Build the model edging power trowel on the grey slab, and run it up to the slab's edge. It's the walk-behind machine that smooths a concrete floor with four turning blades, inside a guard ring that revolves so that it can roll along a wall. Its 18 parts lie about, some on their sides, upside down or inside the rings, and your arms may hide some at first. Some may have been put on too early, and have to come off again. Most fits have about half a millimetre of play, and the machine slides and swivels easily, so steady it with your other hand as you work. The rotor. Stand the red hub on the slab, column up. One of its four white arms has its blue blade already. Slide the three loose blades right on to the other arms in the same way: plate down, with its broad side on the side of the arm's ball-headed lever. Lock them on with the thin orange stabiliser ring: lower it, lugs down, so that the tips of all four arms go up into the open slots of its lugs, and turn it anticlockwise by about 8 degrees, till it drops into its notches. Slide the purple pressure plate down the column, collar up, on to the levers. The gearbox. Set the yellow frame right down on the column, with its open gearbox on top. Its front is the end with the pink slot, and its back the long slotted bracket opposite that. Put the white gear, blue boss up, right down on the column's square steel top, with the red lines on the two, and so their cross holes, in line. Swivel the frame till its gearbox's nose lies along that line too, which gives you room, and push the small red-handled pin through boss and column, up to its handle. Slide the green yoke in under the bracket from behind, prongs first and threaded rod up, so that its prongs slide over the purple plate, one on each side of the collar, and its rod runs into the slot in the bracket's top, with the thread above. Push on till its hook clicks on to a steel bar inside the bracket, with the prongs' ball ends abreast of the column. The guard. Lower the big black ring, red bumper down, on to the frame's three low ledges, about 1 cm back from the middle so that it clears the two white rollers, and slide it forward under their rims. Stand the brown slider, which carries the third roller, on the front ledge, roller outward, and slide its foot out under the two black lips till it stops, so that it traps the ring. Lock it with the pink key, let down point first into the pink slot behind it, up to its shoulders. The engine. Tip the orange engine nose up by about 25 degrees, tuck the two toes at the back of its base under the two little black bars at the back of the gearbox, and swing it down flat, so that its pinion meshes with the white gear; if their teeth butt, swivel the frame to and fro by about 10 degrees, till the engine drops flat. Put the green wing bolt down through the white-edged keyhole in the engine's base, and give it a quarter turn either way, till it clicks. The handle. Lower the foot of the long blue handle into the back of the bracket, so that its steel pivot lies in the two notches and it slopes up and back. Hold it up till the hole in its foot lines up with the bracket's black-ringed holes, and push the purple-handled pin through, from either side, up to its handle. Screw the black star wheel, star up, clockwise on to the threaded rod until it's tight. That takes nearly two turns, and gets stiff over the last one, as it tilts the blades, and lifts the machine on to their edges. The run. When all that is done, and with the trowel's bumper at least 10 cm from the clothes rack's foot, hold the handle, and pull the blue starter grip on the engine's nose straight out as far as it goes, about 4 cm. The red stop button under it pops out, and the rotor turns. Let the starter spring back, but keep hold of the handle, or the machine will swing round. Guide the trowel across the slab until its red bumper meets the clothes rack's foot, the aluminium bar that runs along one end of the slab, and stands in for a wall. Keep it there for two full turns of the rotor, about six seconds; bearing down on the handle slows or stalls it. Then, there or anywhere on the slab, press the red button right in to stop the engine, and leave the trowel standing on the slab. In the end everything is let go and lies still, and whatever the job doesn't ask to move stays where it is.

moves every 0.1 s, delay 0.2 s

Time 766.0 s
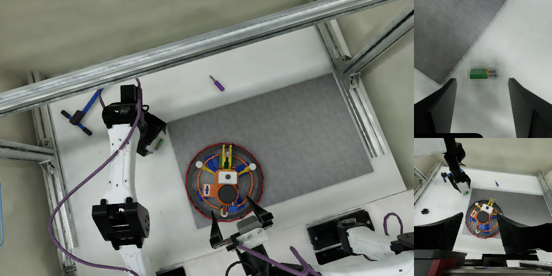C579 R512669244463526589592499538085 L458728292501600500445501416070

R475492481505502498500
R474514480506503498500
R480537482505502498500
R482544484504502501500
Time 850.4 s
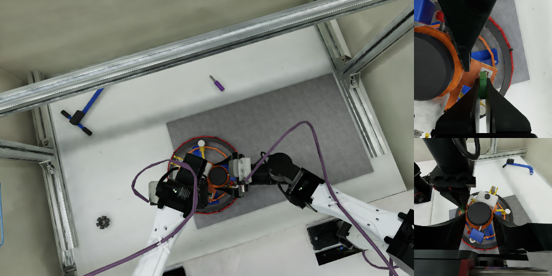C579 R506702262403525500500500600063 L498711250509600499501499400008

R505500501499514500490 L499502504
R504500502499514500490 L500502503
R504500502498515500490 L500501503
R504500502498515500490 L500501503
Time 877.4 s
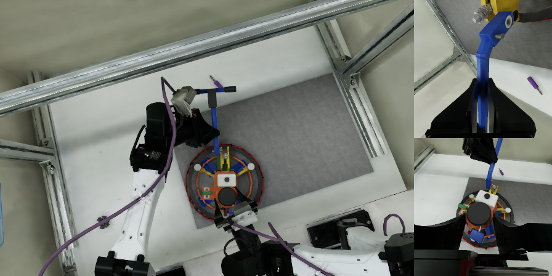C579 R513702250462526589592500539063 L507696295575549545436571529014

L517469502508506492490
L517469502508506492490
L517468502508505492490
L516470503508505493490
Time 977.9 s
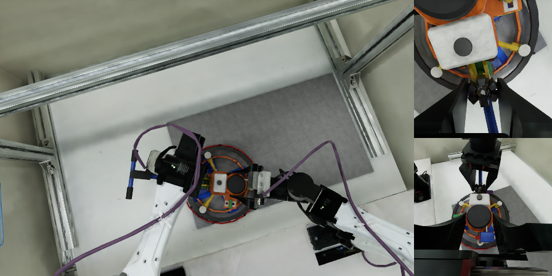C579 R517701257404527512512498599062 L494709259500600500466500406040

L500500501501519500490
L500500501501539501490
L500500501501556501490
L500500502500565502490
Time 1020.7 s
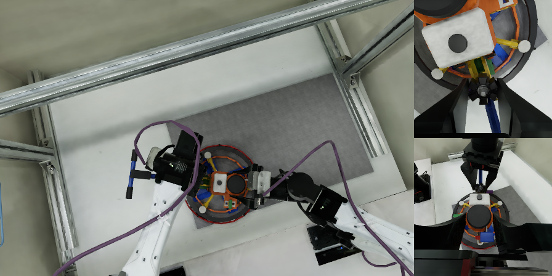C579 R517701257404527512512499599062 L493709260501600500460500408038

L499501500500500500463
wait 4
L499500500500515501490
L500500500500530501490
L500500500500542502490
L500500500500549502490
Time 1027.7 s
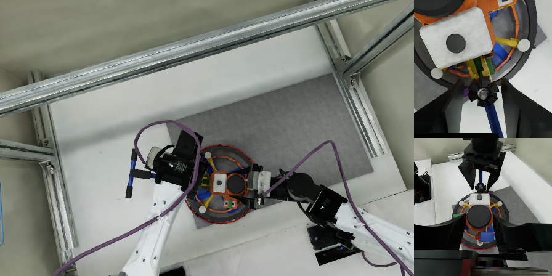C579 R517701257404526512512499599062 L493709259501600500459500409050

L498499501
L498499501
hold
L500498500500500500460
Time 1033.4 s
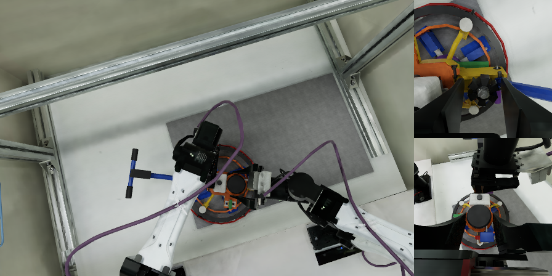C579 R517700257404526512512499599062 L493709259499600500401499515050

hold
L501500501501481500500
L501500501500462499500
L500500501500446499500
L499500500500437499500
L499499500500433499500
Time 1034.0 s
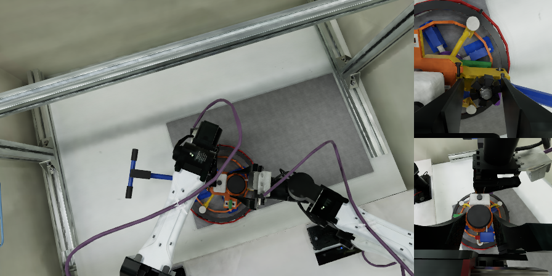C579 R517700257404526512512499599062 L493709259499600499400499499051

L501495501502432499500
L502491503504431498500
L502489504506430499500
L501490505505447498500
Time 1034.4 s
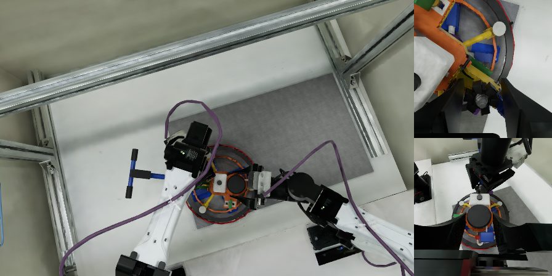C579 R517700257404526512512499599062 L493712258498600494418495443051

L501491505505466498500
L500493505504482499500
L499494503503490499500
L499494501503494499500
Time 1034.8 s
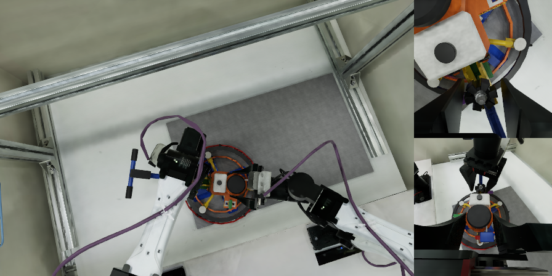C579 R517700257404526512512499599062 L493711259499600497452497412051

L499494501503496499500
L498494500503497499500
L498495500
L499497500
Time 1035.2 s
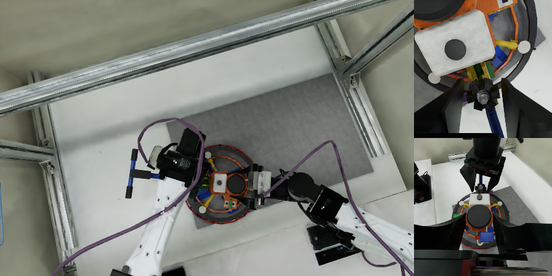C579 R517700257404526512512499599062 L494710259500600498458498409051

hold
L501502500
L501502499
L501502499
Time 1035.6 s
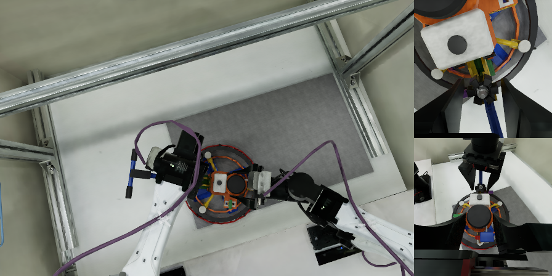C579 R517700257404526512512499599062 L493709259501600500460500408051

L501502499
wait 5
L499501500
hold
hold
L499501500
hold
hold
L499501500499500500460
L499501500499500500460
L499501500499500500461
L499501500499500500461
L499501500499500500461
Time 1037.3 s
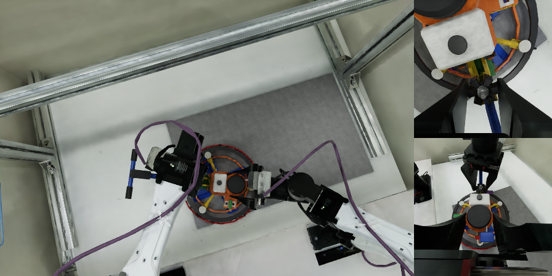C579 R517700257404526511511499599062 L493709260501600500460501408040

hold
hold
hold
hold
R500500500 L499500500500511501490
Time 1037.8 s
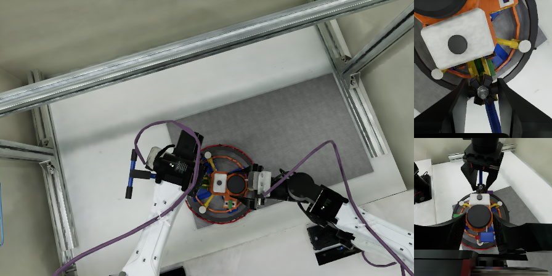C579 R517700257404526511511499599062 L493709260501600500460501408040

L499500500500521501490
L499500499500531501490
R500499500 L499501499500536501490
L500501499501538501490
L500501500501540501490
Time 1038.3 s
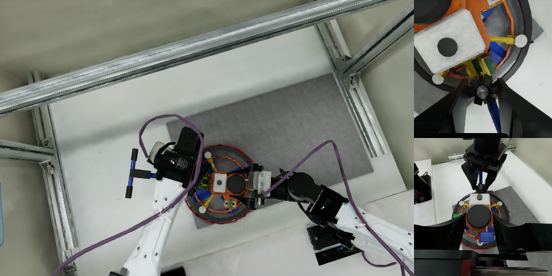C579 R517700257404526512512499599062 L493709260501600499445500416040

L501501500502541501490
L500501501502542502490
R500500500500500500490 L500500500500500500490
L500500500500500500490
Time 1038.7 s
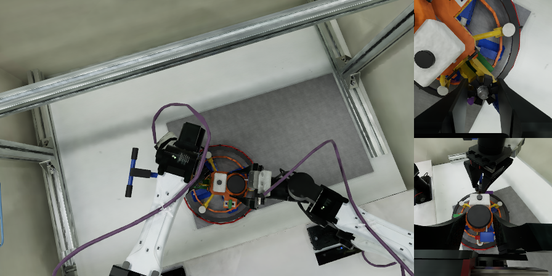C579 R517700257404526512512499599062 L492709259502600498422500437040

L500500500500495500490
L502500499
L502500499
L502500499501505500490
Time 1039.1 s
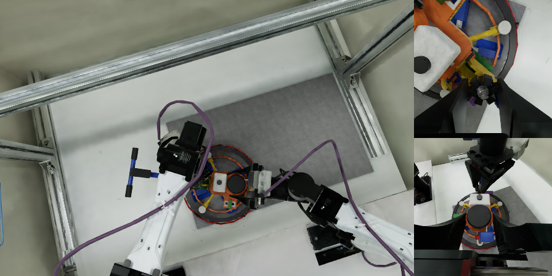C579 R517700257404526512512499599062 L492708259501600498419500442040

L502500499501511500490
L502500499501517500490
L501500500501522500490
L501500500501525500490
L500500500501528501490
L500500500501529501490
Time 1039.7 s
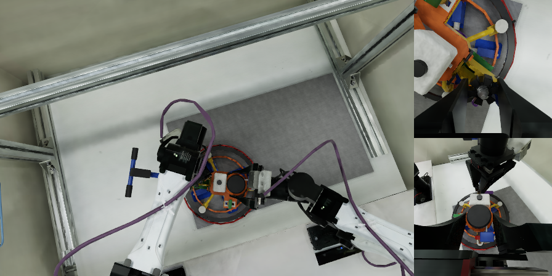C579 R517700257404526512512499599062 L492708259502600498414501449040

L500500500501529501490
L500500500502529501490
L500500500502529501490
L500500500502529501490
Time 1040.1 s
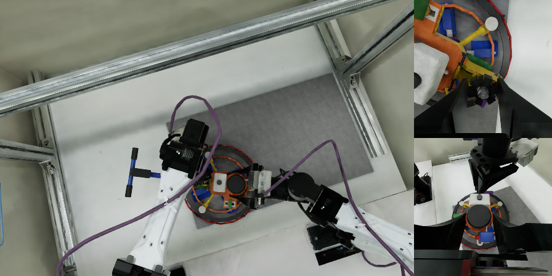C579 R517700257404526512512499599062 L492708259503600497405502468040

L500500501502530502490
L500500501502530502490
L500500501502530502490
L500500501502525501490
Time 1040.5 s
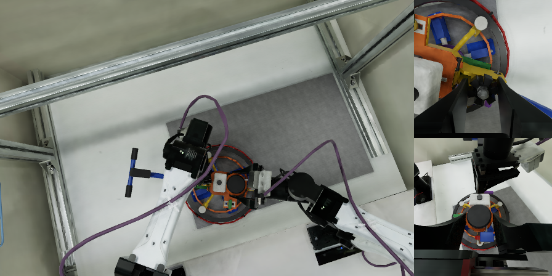C579 R517700257404526512512499599062 L492708259503600497401502489040

L500500500500500500490
L500500500500500500490
hold
hold
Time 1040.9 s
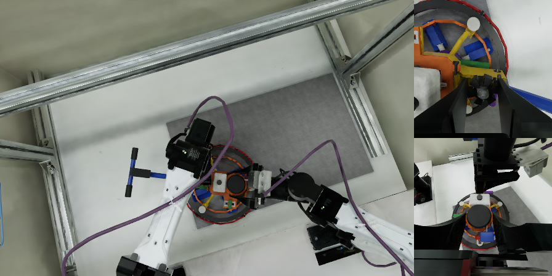C579 R517700257404526512512499599062 L492708259502600497400502500040

L502500499500500500514
L502500499500500500511
L501500500500500500511
hold
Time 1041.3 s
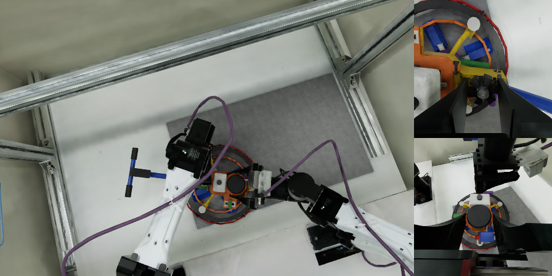C579 R517700257404526512512499599062 L492709259502600497400502500045

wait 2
L501499501500483501500
L500499501500467501500
L500499501499453501500
L499499500499445501500
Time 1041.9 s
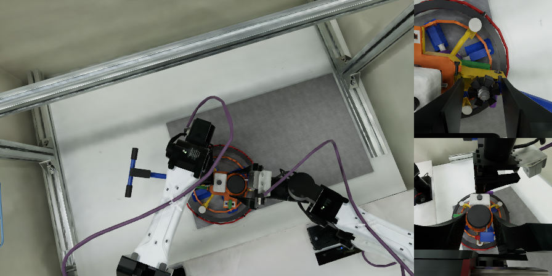C579 R517700257404526512512499599062 L492709259503600497400502495050

L498497501500441501500
L499494502501439501500
L500490504503438501500
L501487506505438501500
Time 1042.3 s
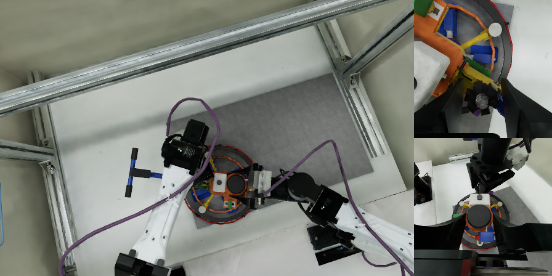C579 R517700257404526512512499599062 L492712258501600491413497450050

L500488507505453500500
L500489506505470500500
L498490506505483500500
L498492504504491499500
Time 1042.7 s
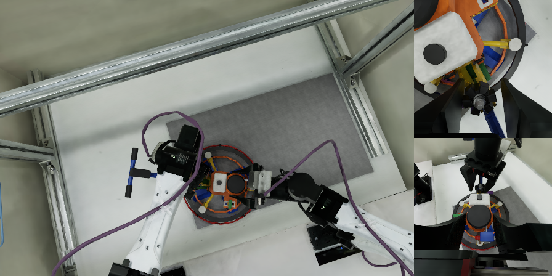C579 R517700257404526512512499599062 L493711258502600492448495415050

L498492503504495499500
L498491502504497499500
L498492501504498499500
L499493501503499500500
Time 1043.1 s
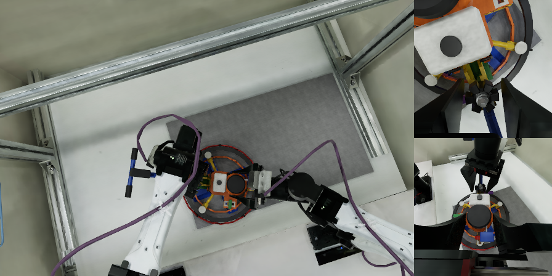C579 R517700257404526512512499599062 L493711259503600493457495410050

L499497500
hold
L499502501
L500502501
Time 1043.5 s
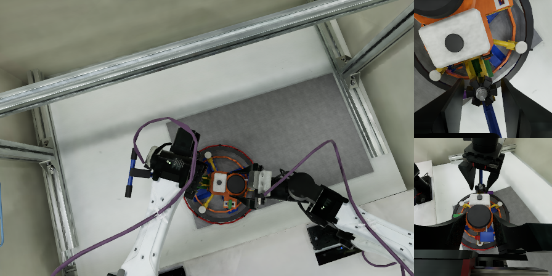C579 R517700257404526512512499599062 L493708259504600497458499409050

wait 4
L501501500501500500500
L502501500501500501500
L502501501502500502500
L503500500502500503500
L502500500502500502500
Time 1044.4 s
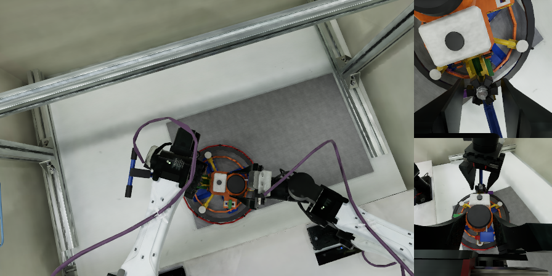C579 R517700257404526512512499599062 L492708259503600498459499409050

L503500499
L503499499501500500460
L502499498501500500460
L502499498501500500461
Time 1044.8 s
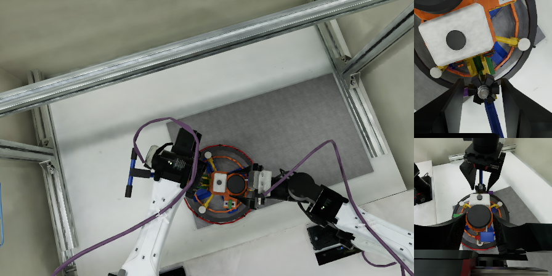C579 R517700257404526512512499599062 L492708260501600499459499409045

L502499498501500500462
L502499498501500500462
L502499498
L502499498
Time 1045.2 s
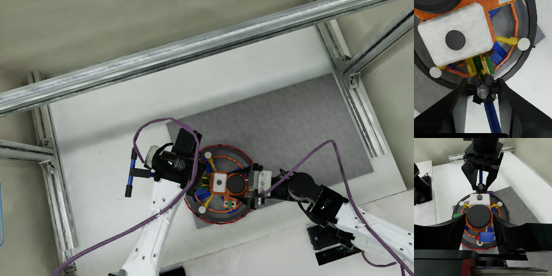C579 R517700257404526512512499599062 L492708260500600499459499409039

L502499498
L502500498
L502499499
L502499499
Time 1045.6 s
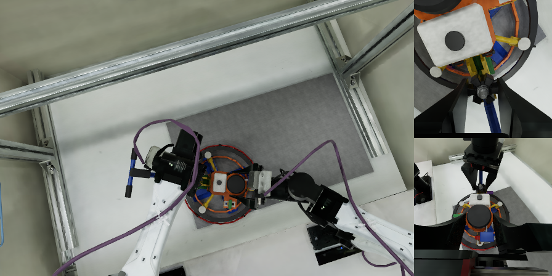C579 R517700257404526512512499599062 L492708260500600500459500409039

hold
L501500500499507500490
L501500500499514500490
L501500500500520500490
L501500500499526500490
L500500500500500500490
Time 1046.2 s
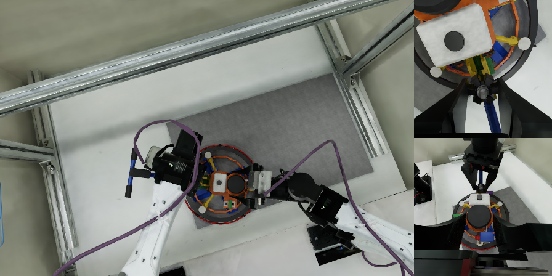C579 R517700257404526512512499599062 L492708260500600501458500409039

L500500500500500500490
hold
hold
hold
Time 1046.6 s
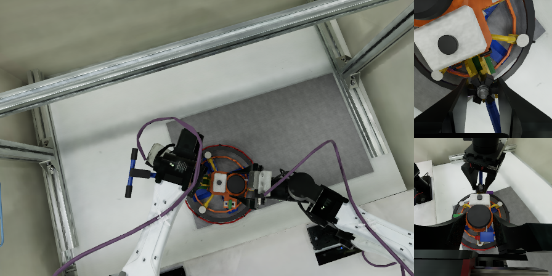C579 R517700257404526512512499599062 L492708260499600501452501412039

L500500500500504500490
L500500500500509500490
L500500500500514500490
L500500500500519500490
L500500500500523501490
L500500500500500500490
L500500500500500500490
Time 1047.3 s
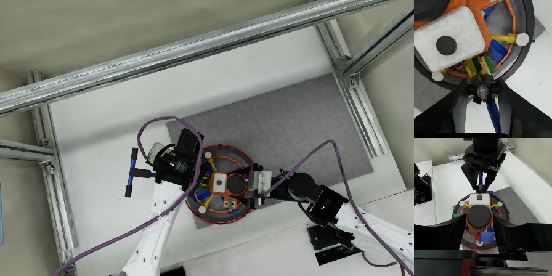C579 R517700257404526512512499599062 L492708260500600502449501414039

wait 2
L499500500
L498500501
L498499501
L497499502
L497499502500499500515
L497499502500499500515
L497499502500499500514
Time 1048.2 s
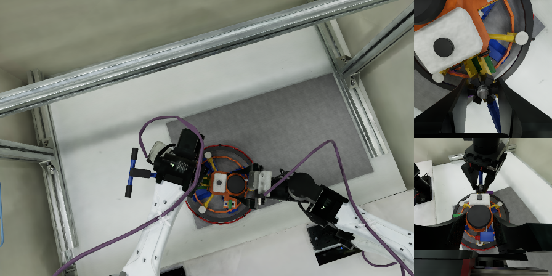C579 R517700257404526512512499599062 L492708260500600502447501415039

L497499502
L497499502
L497499502
L497499501
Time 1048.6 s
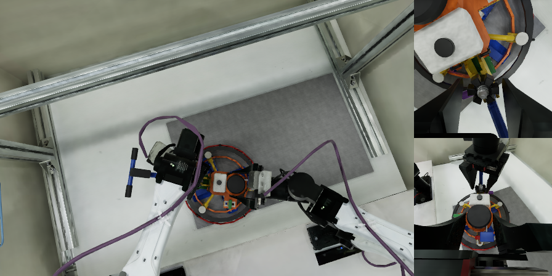C579 R517700257404526512512499599062 L492708260500600502447501415053

L498498501
L499497501
L499492501502500499500
L499487501504500499500
R501500502 L499479501510500496500
R502500503 L499471500515500494500
R505500506 L495464499521502494493
R506500509 L491463499523504495493
R509500512 L484464502524509499495
R510499514 L478466504523513502500
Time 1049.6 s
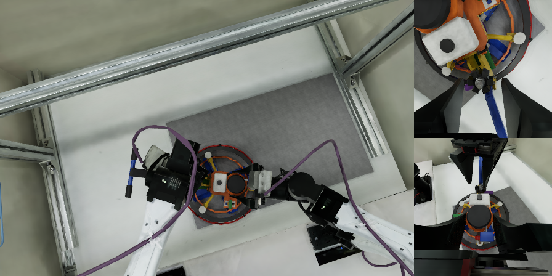C579 R517700257404526511511499599062 L492700258504599514448514416049

R510498516 L473469504522516506500
R510498518501503500490 L470472504522518509500
R509497519501504500490 L469476503522519511500
R509497519501505500490 L468478503522519513500
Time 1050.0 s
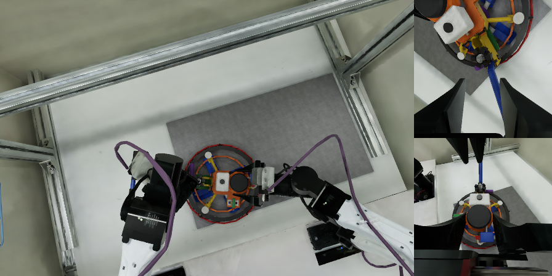C579 R519700258404526507507501600062 L486688256508594534441532426047

R507497518501505500490 L467482504523519513500
R505497517502506500490 L467484506524520514500
R504497516502506499490 L468488507524520513500
R503497515502507499490 L471488508525521513500
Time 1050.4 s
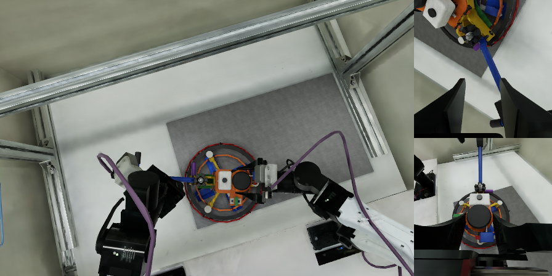C579 R521700259403526505505501600062 L476682254507586550428539443047

R503497516502507500490 L473491509525522512500
R503496516502507500490 L474493510525523512500
R503496516502507500490 L475496510526524513500
R503497516501507500490 L477498511526524513500
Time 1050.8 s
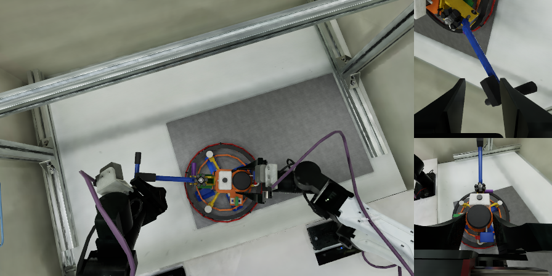C579 R521700259403526505505501600062 L465680252507576564417540462047

R503496515502507500490 L486496512522520510500
R503496515502507500490 L489495513521519509500
R503497515502507500490 L485498514519515510500
R503496515502507500490 L482503512517513510500
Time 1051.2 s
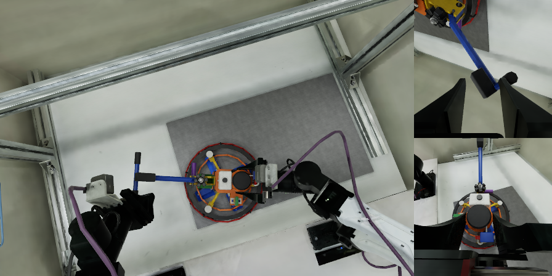C579 R521700259403525505505501600062 L459682250515565575410540483047

R503496515502507500490 L481504511515510511500
R503496515502507500490 L481503512511506511500
R503496515502507500490 L479504512510503511500
R503497515502507500490 L477506511509501511500
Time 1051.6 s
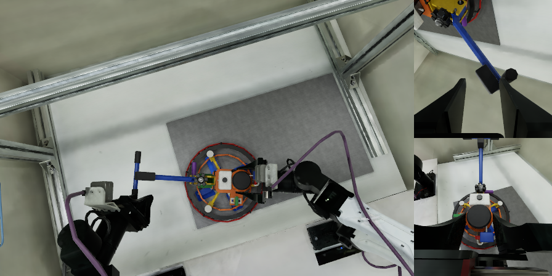C579 R521700259403525505505501600062 L459682250526555580409541501046

R503497515501507500490 L476508510509501511500
R503497515501507500490 L475509509509501511500
R503497515501507500490 L474510509508500512500
R503497515501507500490 L475510509506498511500
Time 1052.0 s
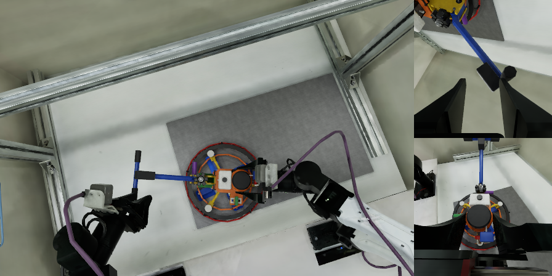C579 R521700259403525505505501600062 L458682251530550582409540509046

R503497514501507500490 L487507508504500507500
R503497514502506500490 L493500509505501506500
R502497513502506500490 L493499509504501505500
R502497513502506500490 L494500508504501504500
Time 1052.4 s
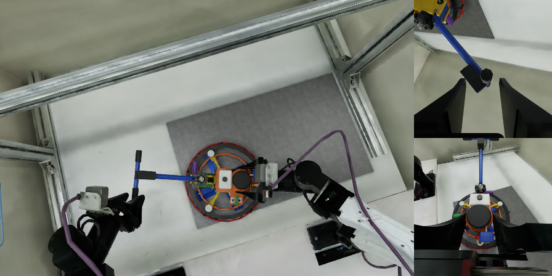C579 R521700260403525505505501600062 L453685251525550583406533508046

R502497513502506500490 L494500507504501504500
R502497513502506499490 L495501507503500503500
R502497513502506499490 L496501505
R502497513502506500490 L497500504
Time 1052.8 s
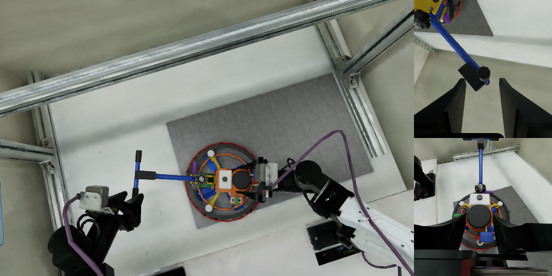C579 R521700260403525505505501600062 L452685252524548584405531509046

R502497513502506500490 L499500501
R502497513502506500490
R502497513502506500490
R502497513502506500490
